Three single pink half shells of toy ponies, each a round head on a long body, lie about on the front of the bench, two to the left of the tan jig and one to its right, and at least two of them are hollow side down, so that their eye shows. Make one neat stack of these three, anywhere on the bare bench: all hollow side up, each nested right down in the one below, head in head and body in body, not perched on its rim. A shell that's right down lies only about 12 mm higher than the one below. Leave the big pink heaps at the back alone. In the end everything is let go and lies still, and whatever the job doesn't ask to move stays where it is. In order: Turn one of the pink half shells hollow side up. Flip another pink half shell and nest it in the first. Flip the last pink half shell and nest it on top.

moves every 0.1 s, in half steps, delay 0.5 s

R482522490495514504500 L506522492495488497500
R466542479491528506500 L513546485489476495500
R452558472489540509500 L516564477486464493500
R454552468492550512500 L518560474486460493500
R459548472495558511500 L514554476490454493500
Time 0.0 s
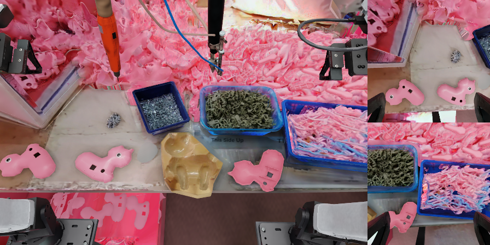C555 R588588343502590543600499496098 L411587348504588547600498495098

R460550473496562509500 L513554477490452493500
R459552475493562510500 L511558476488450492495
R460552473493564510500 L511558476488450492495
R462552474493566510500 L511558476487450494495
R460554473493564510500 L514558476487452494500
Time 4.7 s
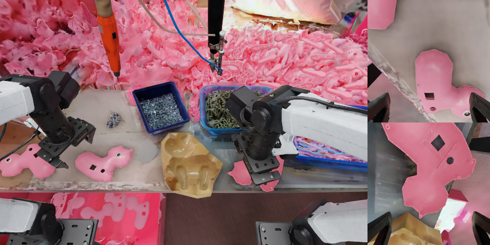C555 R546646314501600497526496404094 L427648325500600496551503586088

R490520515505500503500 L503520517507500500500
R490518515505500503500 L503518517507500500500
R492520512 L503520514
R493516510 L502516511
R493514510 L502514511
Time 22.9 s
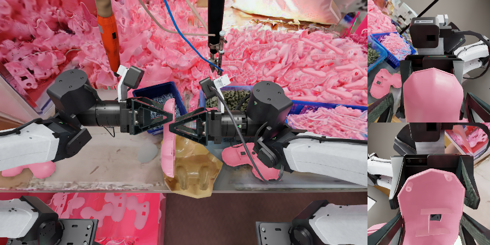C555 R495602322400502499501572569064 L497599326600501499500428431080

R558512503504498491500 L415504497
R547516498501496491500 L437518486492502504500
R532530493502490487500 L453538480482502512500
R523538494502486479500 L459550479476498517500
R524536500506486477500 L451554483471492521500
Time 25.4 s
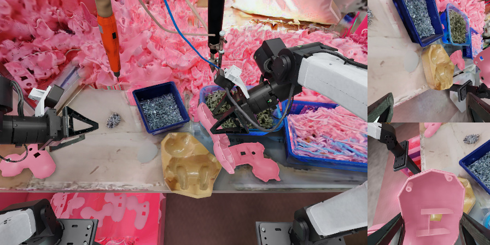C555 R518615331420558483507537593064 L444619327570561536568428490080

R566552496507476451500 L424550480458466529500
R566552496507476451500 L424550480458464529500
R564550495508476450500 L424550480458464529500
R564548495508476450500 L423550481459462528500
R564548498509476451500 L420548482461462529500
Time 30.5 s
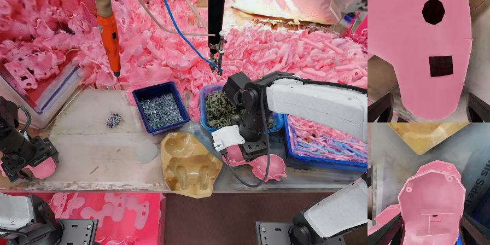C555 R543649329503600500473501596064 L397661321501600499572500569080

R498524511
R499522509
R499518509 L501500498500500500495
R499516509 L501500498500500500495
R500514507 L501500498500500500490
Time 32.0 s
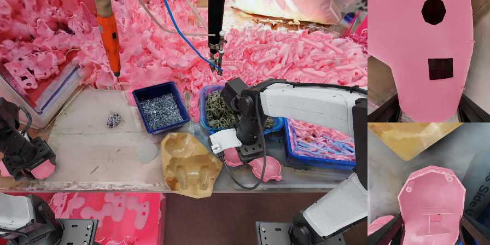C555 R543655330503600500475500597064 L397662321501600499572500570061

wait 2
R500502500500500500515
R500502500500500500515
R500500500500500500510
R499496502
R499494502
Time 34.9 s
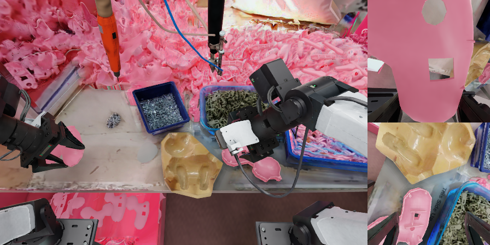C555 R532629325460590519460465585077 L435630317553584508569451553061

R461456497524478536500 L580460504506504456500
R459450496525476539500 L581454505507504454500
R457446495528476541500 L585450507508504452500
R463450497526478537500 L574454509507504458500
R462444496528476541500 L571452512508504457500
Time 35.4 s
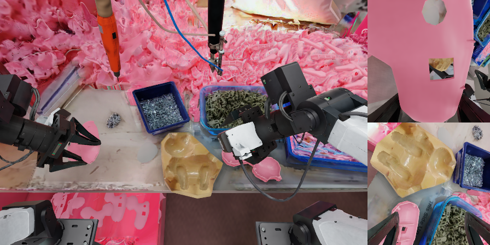C555 R528624324443579522460450577077 L449623315570571508560435546061

R457438495530474545500 L572450515508504457500
R454434493532472549500 L575450510509506455500
R454428490535470551500 L575442510510506456500
R454424490537470552505 L573438514512506457500
R454422490536470554505 L571436512512506457500
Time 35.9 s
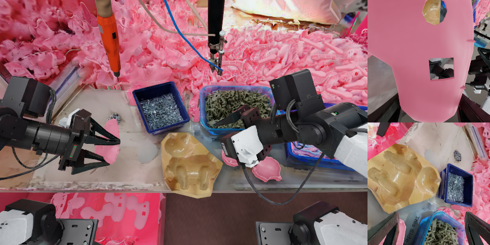C555 R523620322428565523463436567077 L464617313584554507547422541061

R456420490536470554500 L570436511515506457500
R459418486535470551500 L568436510517506458500
R463420487533472547500 L566436514518504459500
R469428486531476540500 L556438517516502462500
R473436486528480534500 L548442516516500465500
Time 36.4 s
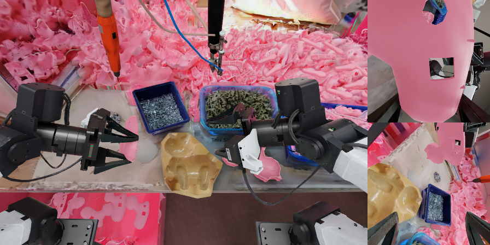C555 R517614320412543519473420553080 L476612312593536504532413538061

R482448488522484525500 L530450513516498472500
R486454488520488521500 L525456510516498477500
R490462490516490518500 L522460507515498479500
R491468489513490516500 L524468504512500479500
R491470492513490513500 L522472503511500481500
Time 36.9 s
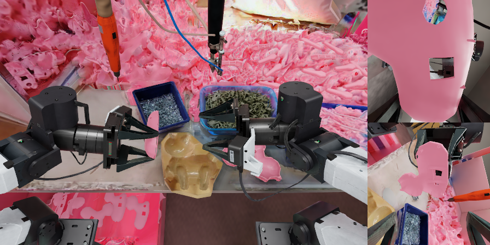C555 R511607319402518512488409539081 L488607311598519500518408535061

R492470490513490513500 L521472505511500481500
R491472489513490513500 L519470504512502482500
R491476489513492513500 L518470502512502482500
R494478491512492511500 L512474501511500483500
R497478491512494508500 L507476500510500485500
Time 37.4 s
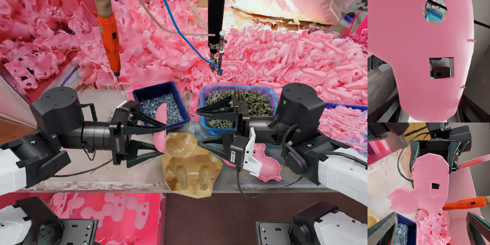C555 R509603318401508508495406533081 L493602312599510500510406532061

R498480492510496507500 L504480501510500490500
R499482494508496506500 L504484501508500491500
R499482494507496505500 L504486501508500491500
R499486494505496503500 L504486501508500491500
R498490496 L502486501507500493500
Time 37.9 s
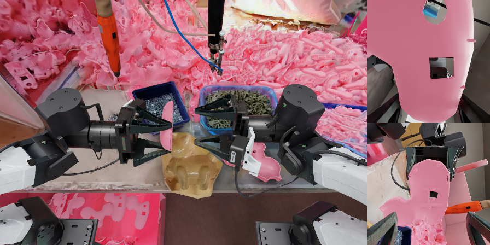C555 R508601318400503505498405530081 L496600312600505499505405530061

R499492497 L500486500507500493500
R500494500 L500488500506500495500
R500496500 L500494500
hold
hold
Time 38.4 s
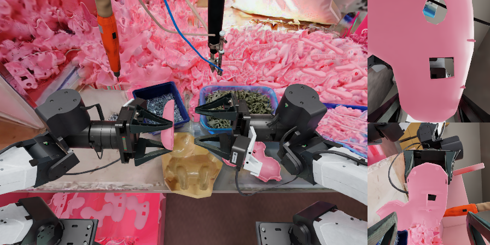C555 R507599317400502504500404528081 L496600312600503499504404529061

hold
hold
hold
hold
hold
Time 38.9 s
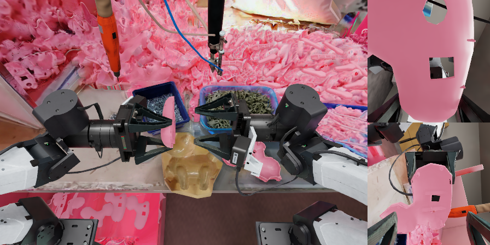C555 R507599317400501503500404528081 L496598312600500499501403526061

R478500507503500502500
R462502510
R453504516505500503500
R464502521505504503500
R471496521507506505500
R474494516505506503500
R477494513503506502500
R479498513502506501500
R482500512502506501500
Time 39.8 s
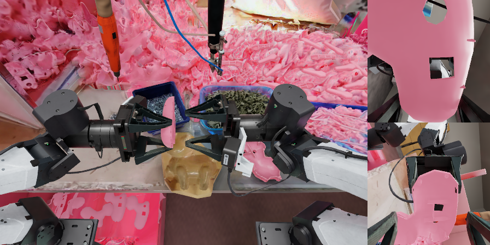C555 R502600316400501499499404527081 L496598312600500499501403526061

R481502514
R484502513
R487502513
R489502512
R492504512
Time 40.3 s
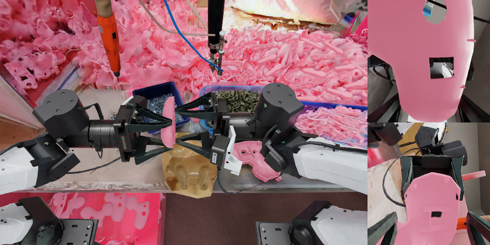C555 R497599317400500499500403525081 L496598312600501499501403526061

R493504510
R496502509
R496502509
R498502511500504500495
R496502509500504500495
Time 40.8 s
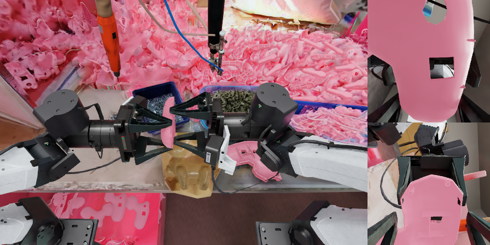C555 R495599317400500499500403525081 L496598312600501499501404526061

R497502508500504500490
R498502506502502501490
R501502503502502501490
R500502500500500500490
R500500500500500500490
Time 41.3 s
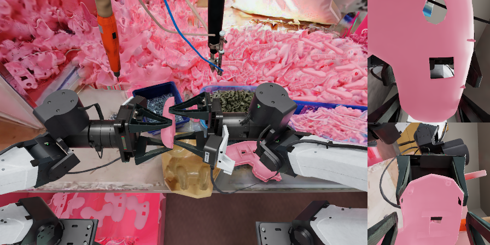C555 R495599317400500500500403525079 L496598312600501499501404526061

R501500498500500500490
R501500498500500500495
R501500498500500500495
R501500498500500500495
R501500498500500500505
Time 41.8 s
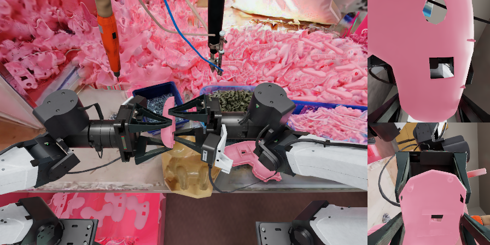C555 R494599318400499501501403525064 L496598312600501499501403526061

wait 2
L500500500499500502521
L500500500499500502521
L500500500500500500513
L500496500
L500494500
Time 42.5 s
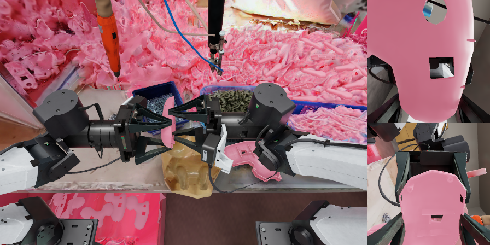C555 R494599318400499501501403525064 L496598312600501499501403526061

L500494500
R526506501496502495500 L470494499
R553512504494504491500 L440492500
R558516503493504488500 L433494498
R547530503488504482500 L427498489
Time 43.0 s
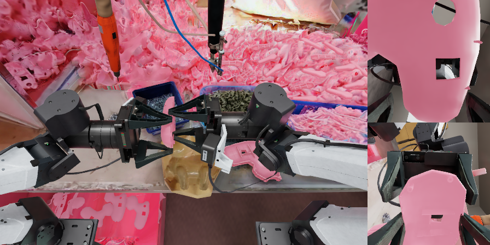C555 R494599318400499501501403525064 L496599312600502499502404527080

R532542500481504475500 L426508484495510504500
R523544499480504476500 L436514483492510504500
R525540505480508472500 L463512480493512503500
R529534510480512469500 L488514475493514503500
R538534519479516464500 L496514481493510503500
R545542519475520459500 L499510487493506503500
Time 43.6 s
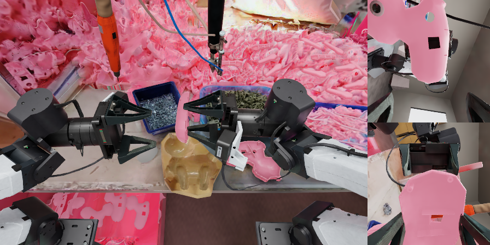C555 R502598320400503507499403525064 L485596315600499504498403524080

R548552518470520455500 L498508492494504501500
R551558513467522453500 L498506492494504501500
R555560511465522452500 L497506493
R555560511466522450500 L498502496
R558562511466522450500
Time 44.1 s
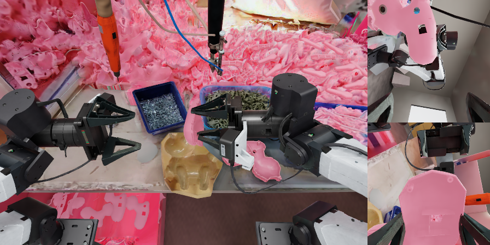C555 R507603322403520514486408536064 L479597313600499501499403525080

R556560510465522452500
R559558509465524452500
R559554509465524452500
R560552507465524452500
R563550507467524453500
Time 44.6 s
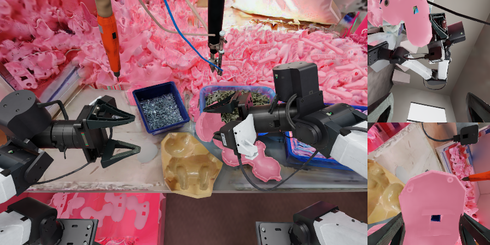C555 R516610326415547523470420553064 L479597312600500499500403526080

R563550507467524453500
R563548507467526453500
R562546506464526454500
R564544505464528454500
R564542502464528454500
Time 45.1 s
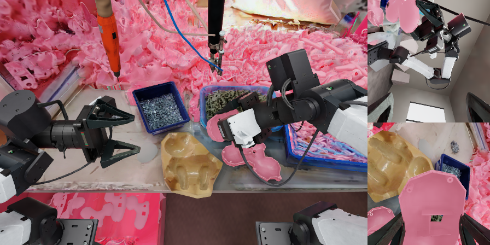C555 R526619331438575524460443572064 L479597312600500499500404527080

R565542501466528455500
R563540500466528457500
R557534498468524461500
R549528495472522466500
R536518490478516475500
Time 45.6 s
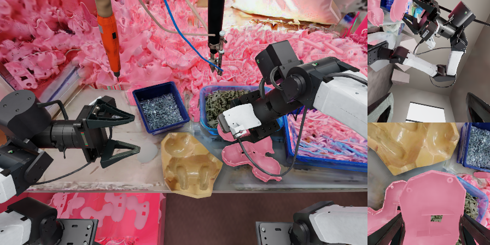C555 R535625334462591519459465584064 L479597312600500499500404527080

R532516488480512479500
R529514486481512482500
R527516489480510484500
R527516489480510484500
R527514489480510484500
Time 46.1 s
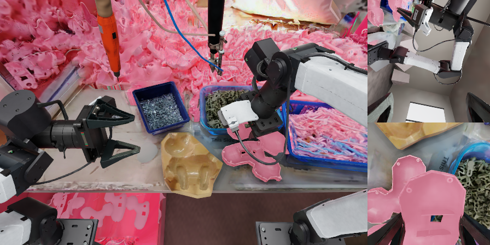C555 R543632338486598511466485593064 L479597312600500499500404527080

R527514489480512484500
R522510486482508488500
R517508485482506490500
R514506483485504494500
R511506483486504495500
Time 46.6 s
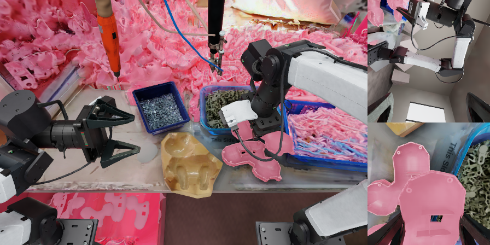C555 R546634339496600507470493595064 L479597312600500499500404527080

R510506482486504495500
R510506482486502495500
R509504484488502497500
R505502489491502499500
R503500492
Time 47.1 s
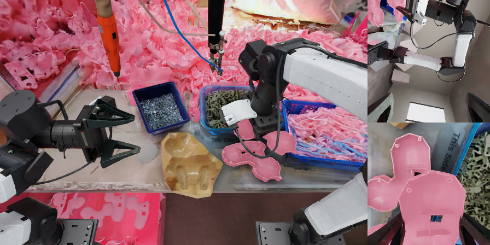C555 R548635340501600504473496596064 L479597312600500499500404527080

R501500496
hold
hold
hold
hold
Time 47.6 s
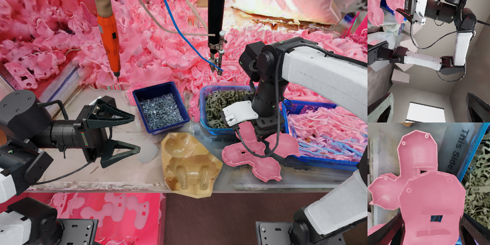C555 R550635338504600499474502597064 L479598312600500499500404527080

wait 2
R483512486
R469522474
R459532460499502502500
R454536454
R469530471503504502500
R482526488507506505500
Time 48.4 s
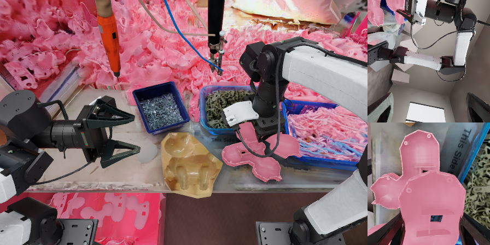C555 R550635337503600498475503597064 L479598312600500499500404527080

R492522502507504505500
R494522501507502505500
R496520502508502503500
R497522501
R497522501
